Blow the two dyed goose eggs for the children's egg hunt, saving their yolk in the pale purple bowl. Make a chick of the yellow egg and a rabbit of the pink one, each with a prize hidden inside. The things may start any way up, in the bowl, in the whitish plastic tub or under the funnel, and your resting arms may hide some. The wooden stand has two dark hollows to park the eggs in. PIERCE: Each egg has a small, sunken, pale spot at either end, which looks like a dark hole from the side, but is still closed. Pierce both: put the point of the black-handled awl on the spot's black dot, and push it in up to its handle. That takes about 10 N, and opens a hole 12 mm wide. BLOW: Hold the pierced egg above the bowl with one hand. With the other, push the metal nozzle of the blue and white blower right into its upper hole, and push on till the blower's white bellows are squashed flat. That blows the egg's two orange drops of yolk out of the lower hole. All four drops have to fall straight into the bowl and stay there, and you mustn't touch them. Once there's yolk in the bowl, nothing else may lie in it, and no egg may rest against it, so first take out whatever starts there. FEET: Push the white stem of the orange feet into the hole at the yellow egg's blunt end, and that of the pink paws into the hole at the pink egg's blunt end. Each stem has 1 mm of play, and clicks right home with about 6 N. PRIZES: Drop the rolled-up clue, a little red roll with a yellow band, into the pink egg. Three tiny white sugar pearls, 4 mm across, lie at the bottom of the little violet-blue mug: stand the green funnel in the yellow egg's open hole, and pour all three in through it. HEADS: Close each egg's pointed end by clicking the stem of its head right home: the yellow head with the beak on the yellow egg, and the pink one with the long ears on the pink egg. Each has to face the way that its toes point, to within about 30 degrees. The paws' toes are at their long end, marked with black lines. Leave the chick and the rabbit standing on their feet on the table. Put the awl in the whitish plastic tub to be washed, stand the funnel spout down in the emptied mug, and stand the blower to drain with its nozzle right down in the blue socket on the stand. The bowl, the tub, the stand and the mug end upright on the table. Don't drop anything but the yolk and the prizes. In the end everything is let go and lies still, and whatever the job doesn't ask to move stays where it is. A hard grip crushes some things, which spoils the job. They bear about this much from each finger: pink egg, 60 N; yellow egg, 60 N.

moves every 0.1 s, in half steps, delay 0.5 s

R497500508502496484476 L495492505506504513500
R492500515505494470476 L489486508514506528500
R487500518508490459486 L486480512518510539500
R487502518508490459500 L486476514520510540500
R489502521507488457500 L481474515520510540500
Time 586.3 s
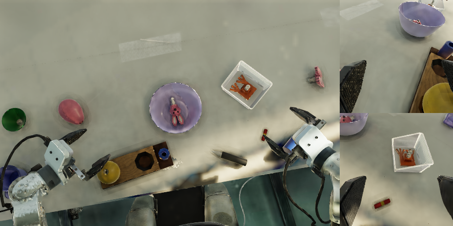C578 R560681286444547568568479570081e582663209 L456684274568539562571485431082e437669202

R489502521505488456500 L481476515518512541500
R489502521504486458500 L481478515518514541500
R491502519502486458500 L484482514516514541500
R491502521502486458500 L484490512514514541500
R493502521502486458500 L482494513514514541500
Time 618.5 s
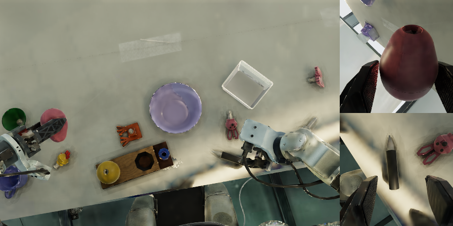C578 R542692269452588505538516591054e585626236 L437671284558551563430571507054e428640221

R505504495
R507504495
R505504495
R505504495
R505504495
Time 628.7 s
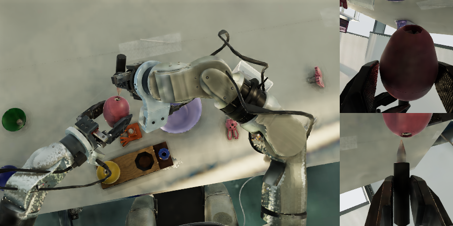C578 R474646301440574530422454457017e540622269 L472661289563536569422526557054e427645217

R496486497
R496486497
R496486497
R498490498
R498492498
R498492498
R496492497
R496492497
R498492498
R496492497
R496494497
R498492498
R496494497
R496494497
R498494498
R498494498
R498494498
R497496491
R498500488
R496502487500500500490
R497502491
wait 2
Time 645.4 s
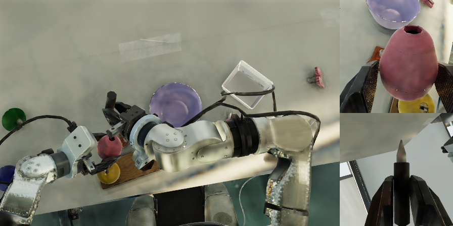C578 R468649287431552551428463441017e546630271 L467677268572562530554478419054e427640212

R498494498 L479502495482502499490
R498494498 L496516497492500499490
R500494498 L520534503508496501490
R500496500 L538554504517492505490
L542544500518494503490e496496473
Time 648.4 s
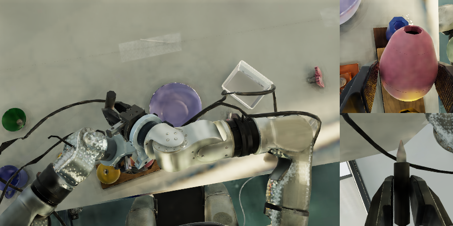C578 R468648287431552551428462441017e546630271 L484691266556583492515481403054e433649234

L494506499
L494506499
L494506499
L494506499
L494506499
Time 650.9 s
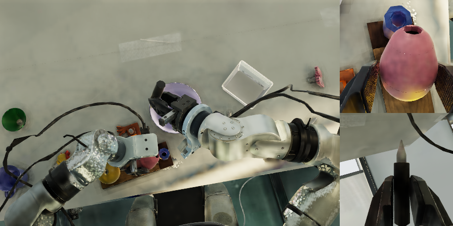C578 R494650293432552552428462442017e568629262 L484698265549587491511483402054e435651235

R500508498
R500508498
R502508500
R502508500
R502508500
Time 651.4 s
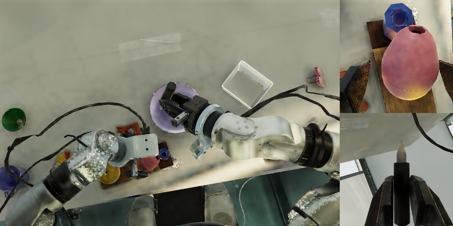C578 R495650292431551550429462441017e572629259 L484699265549587491511483402074e435651235

R502508500
R502508500 L490478502
R502508500 L479458503
R500506500 L473440504
L478436501
L478432497503494494500
L477430494505490493500
L476436488512482490507
L478444485516478486507
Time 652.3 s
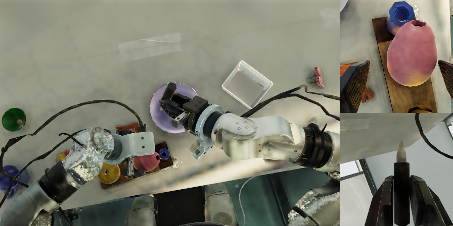C578 R495651292431552550429462441017e572630259 L481693266548588491511485402074e433648234

L479460481523474481500
L481470481526474478500
L482476483528474474500
L488474488533476471500
L491472495535476467500
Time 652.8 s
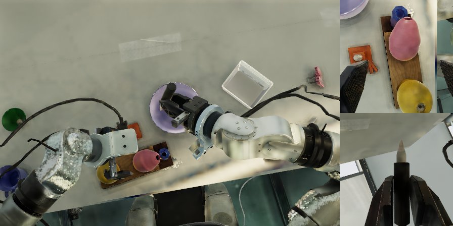C578 R495651292431552550429462441017e572630259 L473681265550586502521490403080e430637225

L487476492532476460500
L474490484526472460500
L461498480520472463500
L457500477518474464500
L455502475517476466500
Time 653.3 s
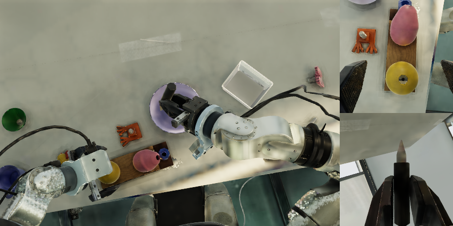C578 R495651292431552550429462441017e572630259 L466677259558576528539504408080e432621209

L455516475515478466500
L455526477515480466500
L464524484507486479500
L470526487503488490500
L477530490501492496500
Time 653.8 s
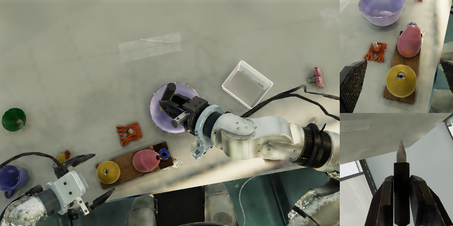C578 R495651292431552550429462441017e572630259 L461676256571550550555506417080e433620207

L481536489499492494500
L479530491499492496500
L481526491499492496500
L483524491498494498500
L483524491496494497500
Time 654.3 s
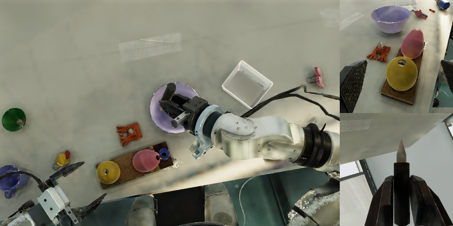C578 R495651292431552550429462441017e572630259 L457680253575531559561502421080e428631208

L483524491496494497500
L483522491496494497500
L485518492496494499500
L487512492496494501500
L489508492493494503500
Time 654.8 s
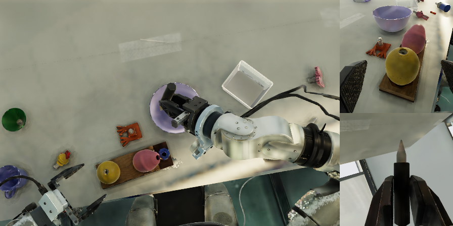C578 R495651292431552550429462441017e572630259 L456685252575526560562501422080e427639208

L491508493494496501500
L491510491494496501500
L491510491494496501500
L491508493494496501500
L491508493493496503500
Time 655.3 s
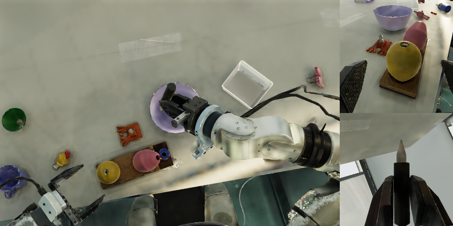C578 R495651292431552550429462441017e572630259 L455686252575524562563501423080e427642208

L491508493493496503500
L491508493493496503500
L491510491493496503500
L491510491493496503500
L491508491493496503500
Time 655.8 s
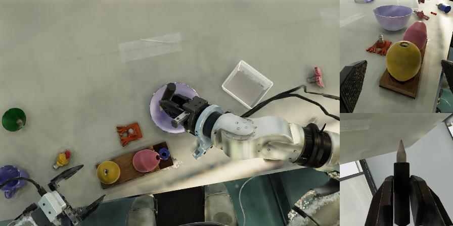C578 R495651292431552550429462441017e572630259 L455686252575524561563500422080e427642208

L494508489494498501500
L494510489494498501500
L493510491494498501500
L493508491494496501500
L491508491494496501500
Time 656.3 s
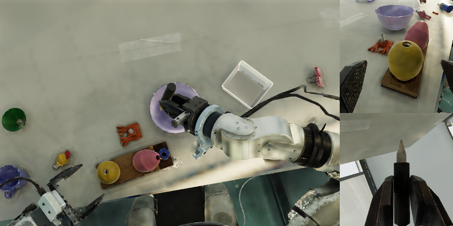C578 R495651292431552550429462441017e572630259 L454686253574524562564501423080e427642208

L491508493493496503500
L491508493495496503500
L491508493493496503500
L491508491494496501500
L493508491494498501500
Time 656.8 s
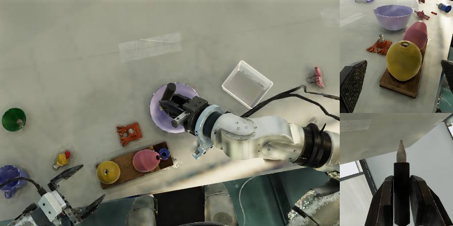C578 R495651292431552550429462441017e572630259 L455687252575524562563500423080e427642208

L493508491493498503500
L493508493496496501500
L493508493496496501500
L491508493496496501500
L493508491493498503500
L493508491493496503500
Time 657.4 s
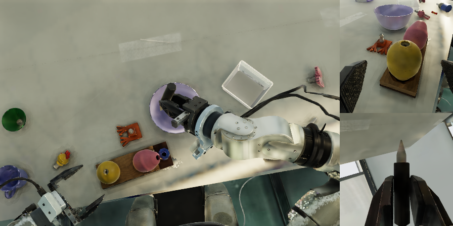C578 R495651292431552550429462441017e572630259 L454687252575524562563500423080e427642208

L493508491494498501500
L493508491494498501500
L491508491494498501500
L491508495494494501500
L491508495493494503500
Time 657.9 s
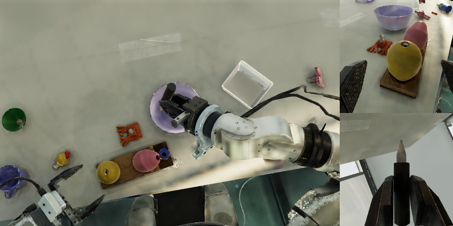C578 R495651292431552550429462441017e572630259 L454687252574524562564501423080e427642208

L491508493493496503500
L493510491493498503500
L493510491494498501500
L493510491494498501500
L493508491494498501500
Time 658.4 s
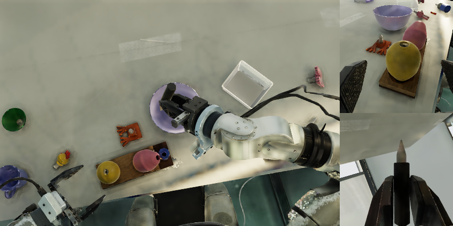C578 R495651292431552550429462441017e572630259 L454686252575524562564501423080e427642208

L491508493494496501500
L491508493493496503500
L491508495495494503500
L491508493495496503500
L493508491494498501500
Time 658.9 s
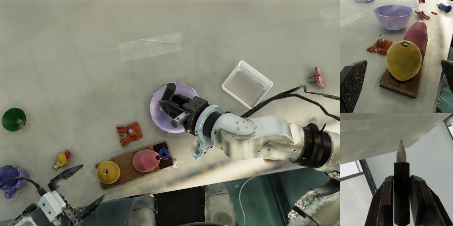C578 R495651292431552550429462441017e572630259 L455686252575524561563500423080e427642208

L494508489494498501500
L493508491494496501500
L491508493494496501500
L493508493494496501500
L491508493493496503500
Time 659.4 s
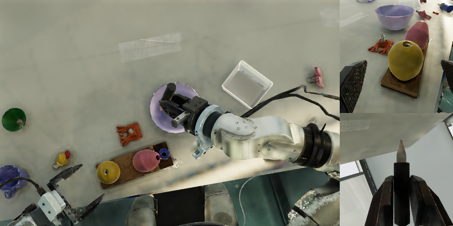C578 R495651292431552550429462441017e572630259 L454686252575524562564501423080e427642208

L491508493495496503500
L491510493493496503500
L493508493496496501500
L493508491494498501500
L493508491494498501500
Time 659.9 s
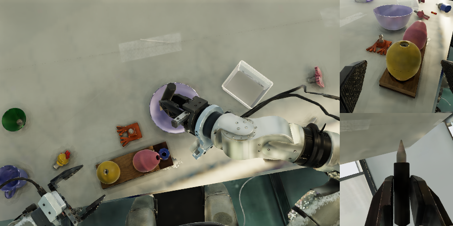C578 R495651292431552550429462441017e572630259 L454687252575524562563500423080e427642208

L493508491494498501500
L491508493494496501500
L491508493496496501500
L491508495496494501500
L491508495495496503500
